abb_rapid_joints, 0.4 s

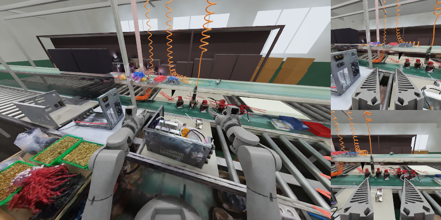R joints -64 3 9 -148 1 -55 -6, 591 -353 353, 95 -24 -21, -25 -97 0, 119. L joints 67 -1 5 -147 3 49 3, 602 201 353, 98 0 -18, 0 -100 0, 59. Base. Camera 49 24 717, 84 0 -55, 0 -100 0
T_ROB_R: MoveAbsJ [-64.4,2.6,8.8,-147.6,1.3,-54.8,-6.2], vmax, fine, tool0;
T_ROB_R: g_MoveTo 119.0;
T_ROB_L: MoveAbsJ [67.2,-1.1,5.0,-146.5,2.5,49.4,2.7], vmax, fine, tool0;
T_ROB_L: g_MoveTo 58.6;
Set_base [0.0,0.0,0.0];

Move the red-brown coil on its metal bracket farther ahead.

T_ROB_L: g_MoveTo 59.2;
Set_base [19.9,-4.5,0.9];
